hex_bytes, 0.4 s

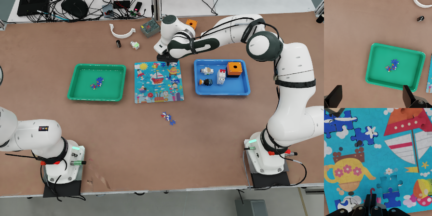R 26 1046 790, -1 100 1, -100 -1 8, 5. L -513 555 742, -4 100 1, 99 4 14, 90. Camera 1076, -1 91 41, 100 1 0

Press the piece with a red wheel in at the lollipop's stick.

91E3A26A080680BB819857AC83FA8A800800800000
